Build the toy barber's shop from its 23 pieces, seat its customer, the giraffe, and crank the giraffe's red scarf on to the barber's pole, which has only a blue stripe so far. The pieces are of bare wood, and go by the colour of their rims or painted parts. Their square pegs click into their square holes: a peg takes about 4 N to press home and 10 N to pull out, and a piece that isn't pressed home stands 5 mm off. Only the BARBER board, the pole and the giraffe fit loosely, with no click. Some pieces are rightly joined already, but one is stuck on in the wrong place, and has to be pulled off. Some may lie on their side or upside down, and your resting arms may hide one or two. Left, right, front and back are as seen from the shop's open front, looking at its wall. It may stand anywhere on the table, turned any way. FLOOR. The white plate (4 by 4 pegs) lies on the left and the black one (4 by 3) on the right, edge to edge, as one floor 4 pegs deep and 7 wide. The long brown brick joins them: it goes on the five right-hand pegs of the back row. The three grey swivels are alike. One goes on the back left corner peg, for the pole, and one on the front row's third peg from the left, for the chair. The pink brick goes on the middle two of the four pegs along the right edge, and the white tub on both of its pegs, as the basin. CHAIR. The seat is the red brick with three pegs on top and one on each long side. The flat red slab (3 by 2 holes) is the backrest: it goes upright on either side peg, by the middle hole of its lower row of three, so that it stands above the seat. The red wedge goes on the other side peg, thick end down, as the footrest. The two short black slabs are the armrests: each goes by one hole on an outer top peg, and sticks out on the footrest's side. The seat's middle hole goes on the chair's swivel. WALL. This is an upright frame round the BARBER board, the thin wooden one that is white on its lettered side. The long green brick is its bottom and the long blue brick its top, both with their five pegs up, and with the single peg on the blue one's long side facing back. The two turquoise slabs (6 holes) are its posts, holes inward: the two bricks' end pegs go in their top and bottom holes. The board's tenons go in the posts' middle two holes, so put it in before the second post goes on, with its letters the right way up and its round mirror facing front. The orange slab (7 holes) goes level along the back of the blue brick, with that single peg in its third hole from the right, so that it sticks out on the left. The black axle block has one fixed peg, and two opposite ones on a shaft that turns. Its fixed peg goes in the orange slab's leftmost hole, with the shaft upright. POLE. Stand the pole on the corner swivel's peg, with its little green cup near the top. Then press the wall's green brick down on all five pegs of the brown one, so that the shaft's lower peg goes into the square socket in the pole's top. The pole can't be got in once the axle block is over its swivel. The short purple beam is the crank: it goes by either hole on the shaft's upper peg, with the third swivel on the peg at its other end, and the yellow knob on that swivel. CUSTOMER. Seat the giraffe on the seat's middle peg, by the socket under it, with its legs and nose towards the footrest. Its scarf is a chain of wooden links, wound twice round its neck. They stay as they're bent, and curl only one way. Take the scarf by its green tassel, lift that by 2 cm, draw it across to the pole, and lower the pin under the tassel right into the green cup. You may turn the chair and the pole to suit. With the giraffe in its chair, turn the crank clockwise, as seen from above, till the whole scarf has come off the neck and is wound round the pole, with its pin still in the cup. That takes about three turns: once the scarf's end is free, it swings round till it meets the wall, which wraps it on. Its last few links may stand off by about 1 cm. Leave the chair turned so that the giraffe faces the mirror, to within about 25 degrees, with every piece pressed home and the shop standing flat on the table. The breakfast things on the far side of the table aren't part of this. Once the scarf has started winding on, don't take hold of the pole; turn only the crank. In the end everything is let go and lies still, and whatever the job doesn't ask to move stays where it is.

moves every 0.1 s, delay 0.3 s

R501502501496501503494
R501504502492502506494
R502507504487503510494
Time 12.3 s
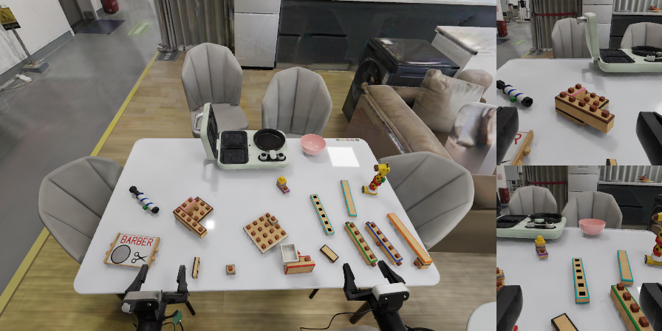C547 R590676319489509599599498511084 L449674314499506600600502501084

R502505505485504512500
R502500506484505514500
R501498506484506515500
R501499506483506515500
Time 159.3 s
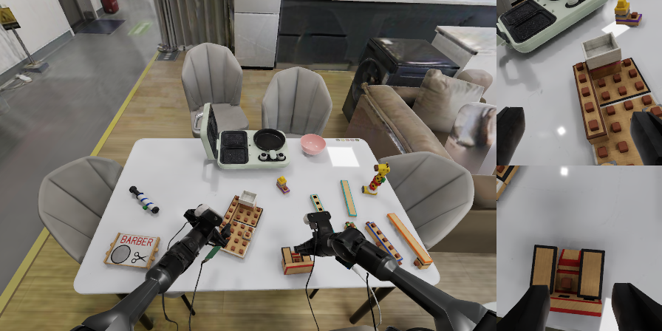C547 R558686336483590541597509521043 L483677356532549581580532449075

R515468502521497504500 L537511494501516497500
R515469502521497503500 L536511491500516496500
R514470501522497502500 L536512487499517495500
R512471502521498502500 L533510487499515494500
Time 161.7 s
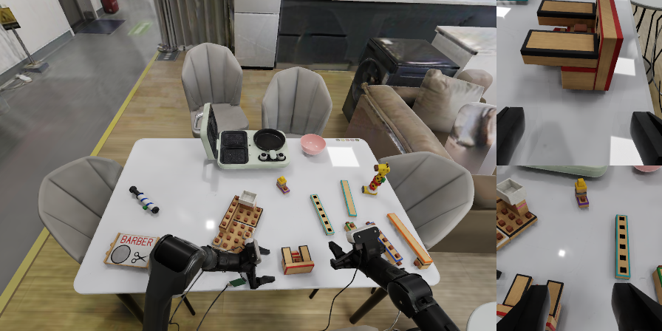C547 R574668331474559577595501532043 L529715331588547512513500401075

L506487499501499496500
L505485500501499496500
L504484501501499496500
L504484501501498496500
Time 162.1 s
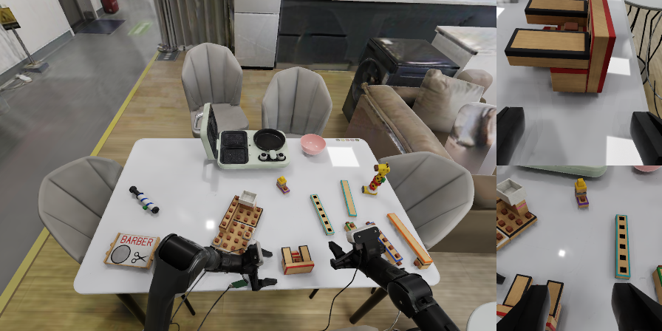C547 R574668331474559577595501532043 L530716330588547509511499401075

L504485501501498496500
L503486500501499496500
L502489500501499497500
L500493500
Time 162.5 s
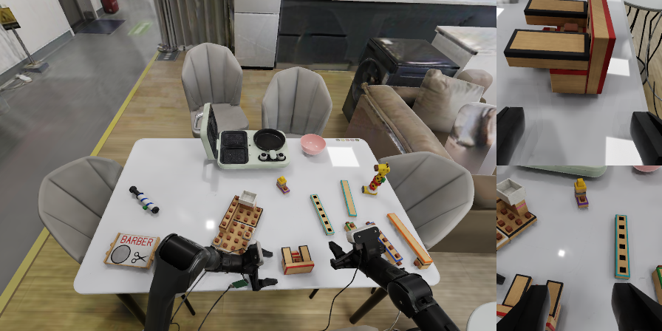C547 R574668331474559577595500532043 L531716330588546510511499401075

L499498499
L499500499
hold
hold
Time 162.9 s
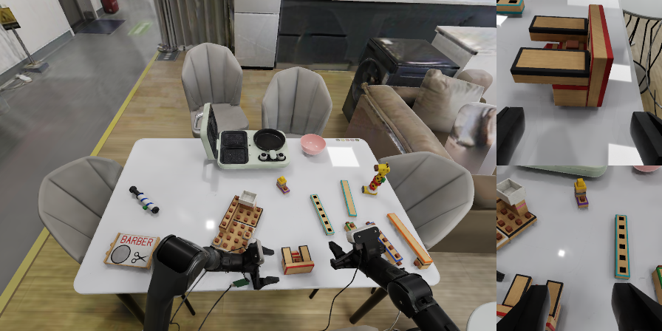C547 R574668331474559577595500532043 L532713330589543511512500401075

hold
L505501500
L510503501
L516505502
L518507504
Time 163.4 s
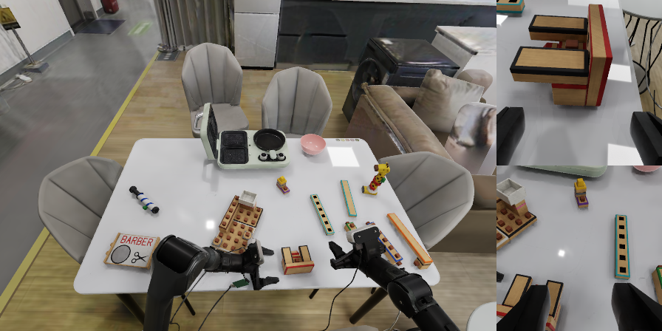C547 R574668331474559577595500532043 L532713330589543511513499401075

L515509505501500501500
L512510505
L510509505
L509509505
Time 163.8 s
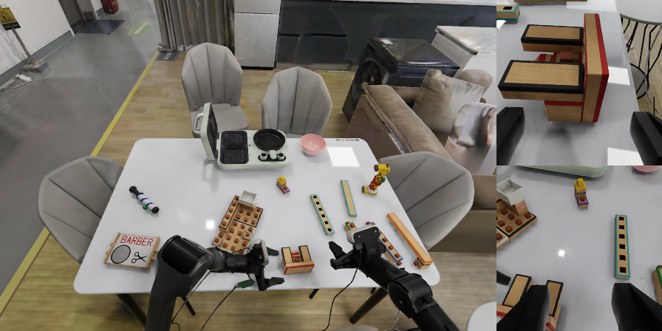C547 R574668331474559577595500532043 L536713330590542510512499401075

L509508504
L506507504
L506507504
L507507504
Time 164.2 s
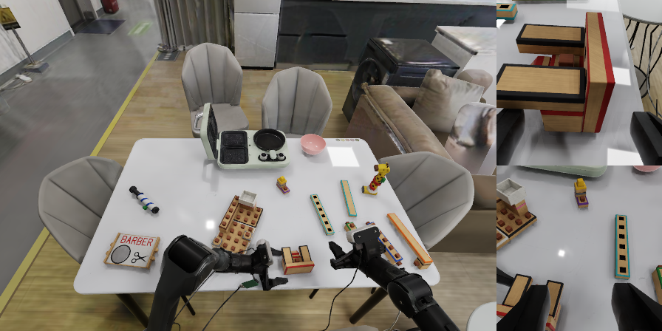C547 R574668331474559577595500532043 L540714330590542510512499401075

L506506504
L504505504
L502504504
L502504504501500501460
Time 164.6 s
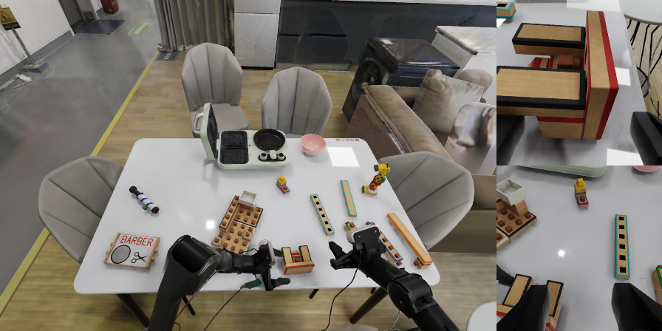C547 R574668331474559577595500532043 L542715330590542510512499401075

L501504504501500501460
L501504504501500501474
L500503503501500501488
L500503502501500501488
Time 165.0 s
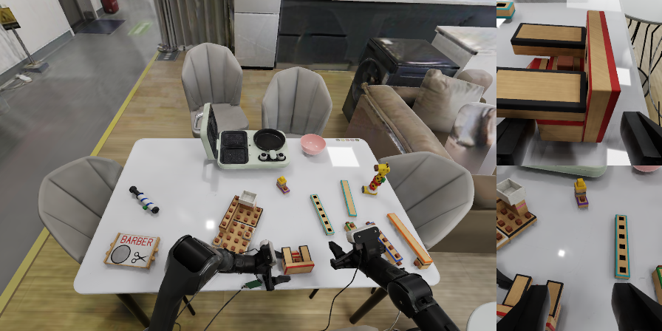C547 R574668331474559577595500532043 L542716330590542511512499401054

L500503501500500501488
L499503501
L499503500
L499503500
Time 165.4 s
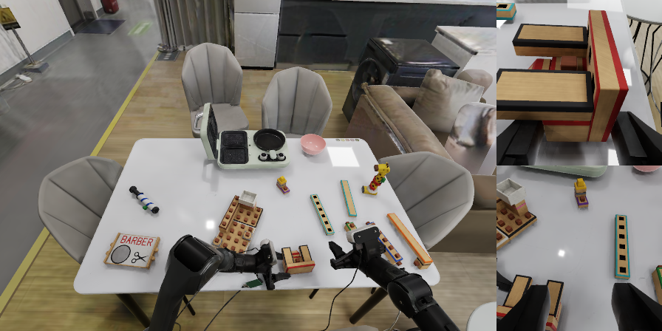C547 R574668331474559577595500532043 L543716331590542511512499401047

L499502500
L499502500
L499502500
L499502500
L499502500
L499502500
L499502500
hold
R505497513503503498500 L500492500500500500490
R510495526506505497500 L502481499500500499490
R512492537510506496500 L499477496499499499490
R512491542512506495500 L496472494500498499490
R510490540512505496500 L496470491500497498490
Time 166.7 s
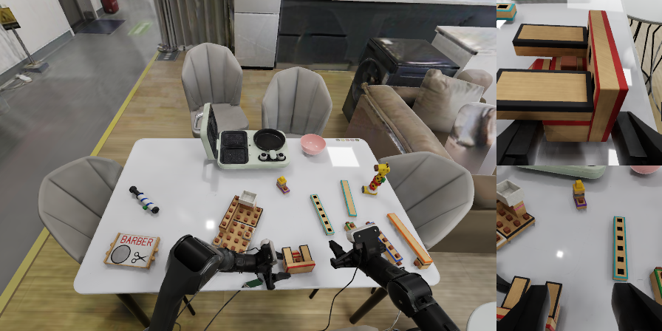C547 R575667334476557579595498530043 L543716331590543511512499401047

R505491541512501497500 L491472485499495498490
R499494543512498497500 L486476479498493498490
R497493539512496498500 L484480479497491498490
R490498536510493500500 L478485480497489498490
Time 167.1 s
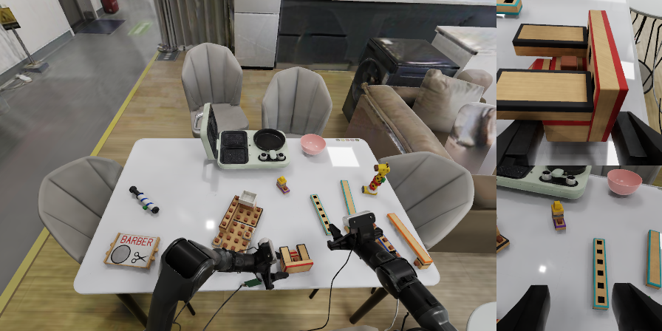C547 R577667348483550585597491524043 L539712329587548514517498401047

R486501532509490501500 L473489480498487500490
R487500521506491502500 L482490487500491499490
R487499515505491503500 L487491490501493498490
R482506513502488504500 L487488499502490497490
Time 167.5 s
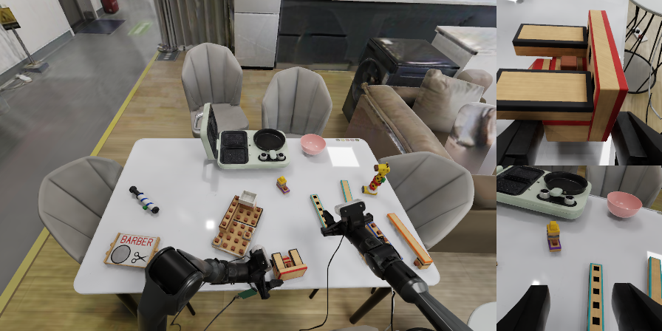C547 R575668360480542588595486528043 L532711323583552520527494404047

R477513514500485507500 L482486504503486497490
R482511510500488506500 L486486506503489497490
R482512504498488507500 L491481518506488496490
R483513501496488508500 L494476529508486494490
